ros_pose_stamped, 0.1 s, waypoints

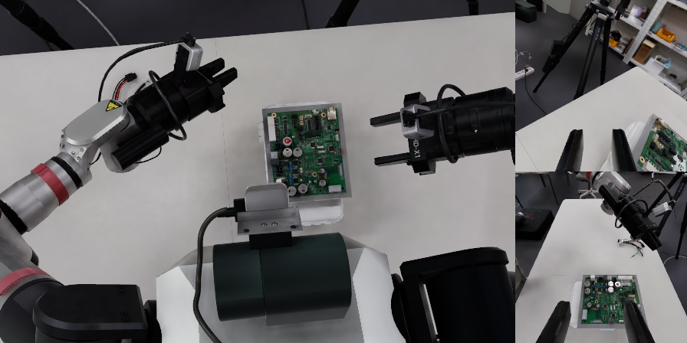R 240 -196 380, 2 87 -50, 100 -3 -2, 50. L 429 42 233, 52 -79 -32, -71 -61 36, 25. Camera 85 14 1212, 15 -1 -99, -10 -100 0
right_pose: {position: {x: 0.2403, y: -0.1955, z: 0.3797}, orientation: {x: -0.623, y: -0.601, z: -0.354, w: 0.354}}
right_gripper: {position: 0.0505}
left_pose: {position: {x: 0.4293, y: 0.0415, z: 0.2330}, orientation: {x: 0.776, y: -0.240, z: 0.448, w: 0.373}}
left_gripper: {position: 0.0247}

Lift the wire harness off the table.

right_gripper: {position: 0.0504}
left_pose: {position: {x: 0.4490, y: 0.1041, z: 0.1302}, orientation: {x: 0.875, y: -0.221, z: 0.378, w: 0.206}}
left_gripper: {position: 0.0241}
